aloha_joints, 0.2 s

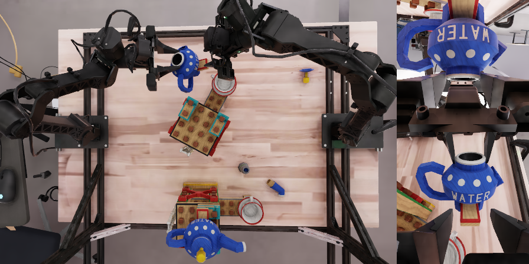R joints -34 116 101 -39 -26 -25, 225 15 179, -8 67 -73, 100 3 -8, 44. L joints 51 94 36 42 49 7, 223 111 171, 2 -98 -18, 100 4 -9, 46. Camera -2 8 850, 0 5 -100, 0 -100 -5
[0.892, 1.633, 0.621, 0.735, 0.856, 0.115, 0.57, -0.588, 2.029, 1.762, -0.687, -0.455, -0.442, 0.55]

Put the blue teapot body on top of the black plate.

[0.892, 1.633, 0.621, 0.735, 0.856, 0.115, 0.38, -0.574, 2.024, 1.786, -0.728, -0.444, -0.425, 0.55]
